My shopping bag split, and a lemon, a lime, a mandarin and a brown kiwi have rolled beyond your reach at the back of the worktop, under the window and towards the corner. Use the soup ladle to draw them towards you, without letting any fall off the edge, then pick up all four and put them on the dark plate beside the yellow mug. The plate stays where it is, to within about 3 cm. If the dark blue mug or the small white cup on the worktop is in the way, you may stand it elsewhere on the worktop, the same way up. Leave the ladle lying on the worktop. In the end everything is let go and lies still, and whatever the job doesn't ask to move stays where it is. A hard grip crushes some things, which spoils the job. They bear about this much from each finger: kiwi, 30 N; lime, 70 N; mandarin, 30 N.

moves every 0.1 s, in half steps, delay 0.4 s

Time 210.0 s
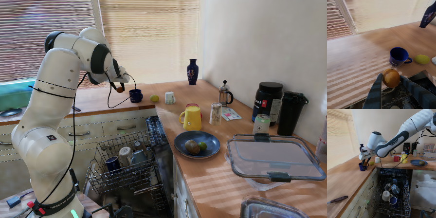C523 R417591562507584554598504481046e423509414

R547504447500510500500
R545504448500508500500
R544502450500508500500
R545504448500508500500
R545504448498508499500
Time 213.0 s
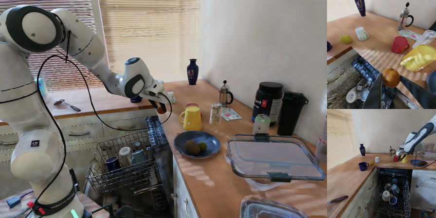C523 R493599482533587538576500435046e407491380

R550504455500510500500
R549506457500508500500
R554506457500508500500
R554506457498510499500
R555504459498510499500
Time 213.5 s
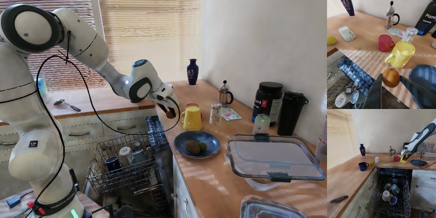C523 R506600469537587534569499428046e408491378

R554504457498508499500
R555506458500508500500
R555506458500510500500
R556506460498510499500
R557506459498508499500
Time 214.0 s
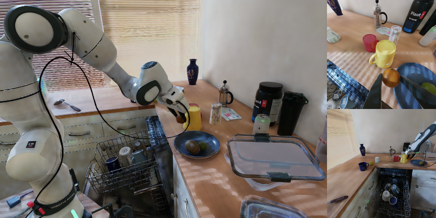C523 R519601457540587529563498422046e413491378

R557508459498508499500
R556508460500508500500
R552518465498508499500
R549532468498508499500
R534552479501506498500
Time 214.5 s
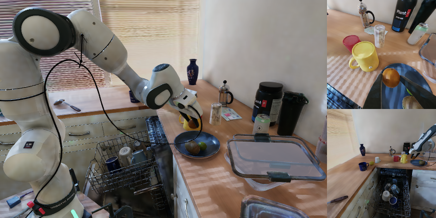C523 R532603447542587525557497418046e419493378

R521562488
R507552499
R504532500
R504510502498502499518
R502504501500502500518
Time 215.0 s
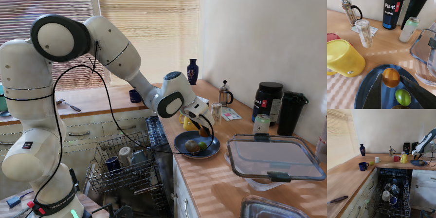C523 R544611437544587522551496414046e429496378

R502500501500500500510
hold
R500476500
R499452502
R484426506
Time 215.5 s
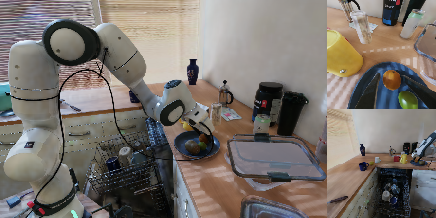C523 R545617437544587522550496414063e434498379

R468420511
R442434524
R428446526
R452476517
R486494502
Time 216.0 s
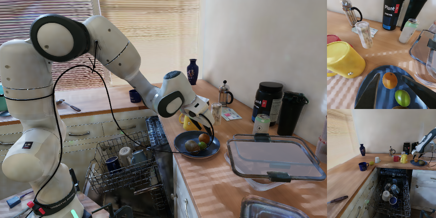C523 R543606438545587522550496414063e427495378

R510506494
R507502499
hold
hold
hold
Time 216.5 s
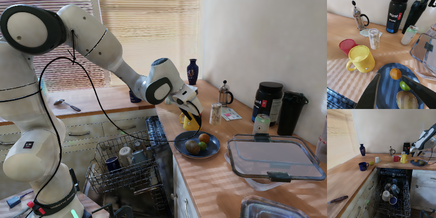C523 R533597442544587522550496414063e414491376

hold
R489492523499490497500
R478482547498482495500
R471476566498478495506
R474478561498478495506
R477482558498478495505
R474484561498476495500
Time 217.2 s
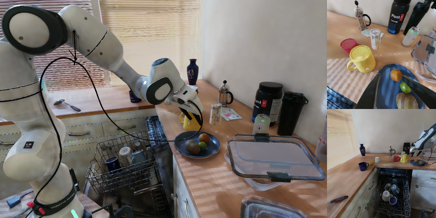C523 R532596445545586523555494417063e415491376

R474486565498476495505
R475488563498476495500
R476490564498476495500
R476494564501476494500
R477494567501476494500
